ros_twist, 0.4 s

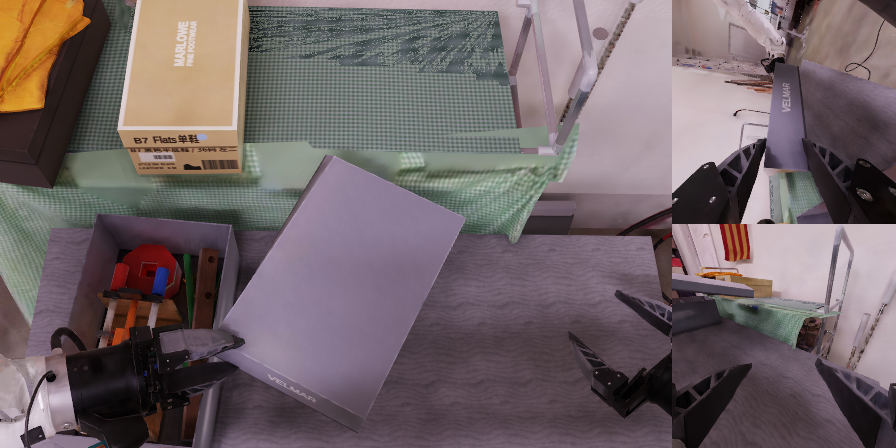R 321 -323 -3, 75 58 -31, 61 -79 0, 88. L 251 121 98, 29 -93 -23, -28 15 -95, 49. Camera 24 3 876, 44 0 -90, 1 -100 0

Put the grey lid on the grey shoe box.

right_twist: {linear: {x: 0.000, y: 0.000, z: 0.000}, angular: {x: 0.00, y: 0.00, z: 0.00}}
right_gripper: {position: 0.088}
left_twist: {linear: {x: -0.033, y: 0.111, z: -0.002}, angular: {x: -0.01, y: 0.00, z: 0.16}}
left_gripper: {position: 0.006}
